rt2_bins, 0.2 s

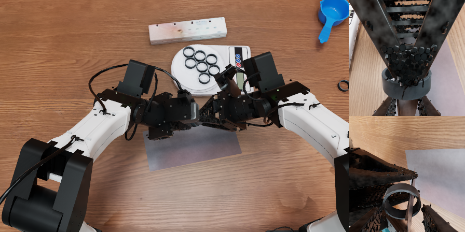R 288 -8 112, -2 81 -59, -3 -59 -81, 30. L 290 26 86, 2 -71 -71, -100 0 -3, 17. Camera 21 46 901, 33 1 -94, -2 -100 -1

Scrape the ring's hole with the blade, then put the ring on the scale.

0 128 128 128 128 128 128 255 129 133 139 128 128 128 255
